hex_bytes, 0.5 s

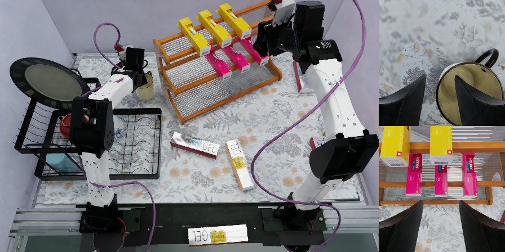R 216 603 653, -42 43 80, 89 1 46, 52. L -244 856 715, -29 65 70, 93 0 37, 41. Camera 941, -2 86 50, 100 2 0

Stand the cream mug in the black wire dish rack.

8008008008008008006C37F77FC8018008008008EF
